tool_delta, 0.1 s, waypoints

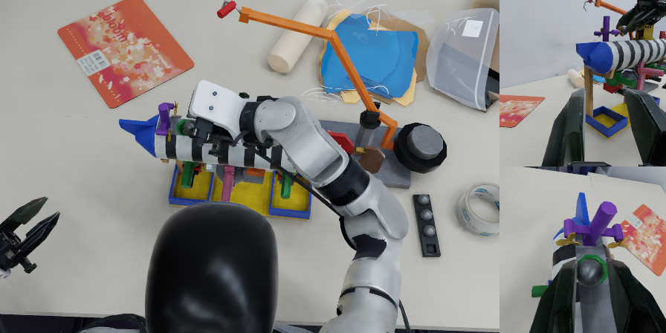R -85 644 440, -81 49 32, 23 -24 94, 20. L -294 703 333, 71 -21 67, 69 0 -72, 28. Camera 893, 0 87 50, 100 0 0

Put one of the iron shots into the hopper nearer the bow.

R507506503500500500495 L500500499501500498501
